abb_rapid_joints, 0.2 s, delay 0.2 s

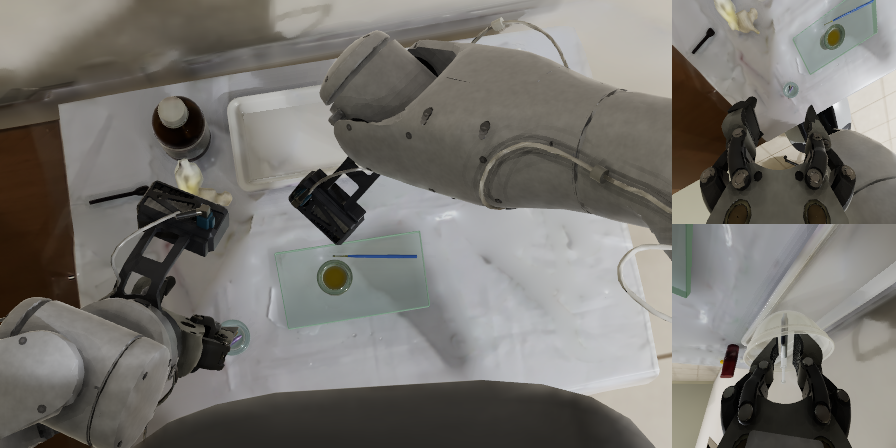R joints 13 -86 -45 -71 -53 -42 25, 490 -54 47, 23 -3 -97, 67 72 14, 19. L joints 44 -36 -25 -135 34 48 -76, 282 131 132, 24 -16 -96, -39 -92 6, 60. Camera 184 5 997, 21 -1 -98, -3 -100 0
T_ROB_R: MoveAbsJ [12.6,-85.9,-44.9,-71.2,-52.6,-41.8,24.8], vmax, fine, tool0;
T_ROB_R: g_MoveTo 19.1;
T_ROB_L: MoveAbsJ [43.7,-36.4,-25.3,-134.9,34.2,48.4,-76.3], vmax, fine, tool0;
T_ROB_L: g_MoveTo 59.6;

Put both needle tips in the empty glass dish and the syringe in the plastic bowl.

T_ROB_R: MoveAbsJ [20.9,-83.2,-42.9,-77.8,-47.9,-45.1,27.6], vmax, fine, tool0;
T_ROB_R: g_MoveTo 46.7;
T_ROB_L: MoveAbsJ [43.7,-36.4,-25.3,-135.0,34.2,48.4,-76.3], vmax, fine, tool0;
T_ROB_L: g_MoveTo 60.4;
